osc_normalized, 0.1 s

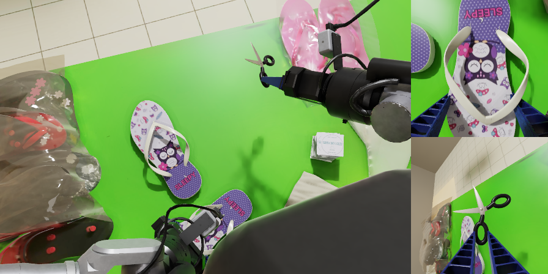R 422 -202 198, 69 43 -58, -12 -72 -69, 21. L 184 54 21, 15 -36 -92, -93 -36 -1, 89. Camera 143 38 926, 27 -10 -96, -34 -94 0

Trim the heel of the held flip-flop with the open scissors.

[0.000, 0.000, 0.000, 0.000, 0.000, 0.000, 1.00, 0.000, 0.000, -0.004, -0.006, 0.000, 0.000, -1.00]
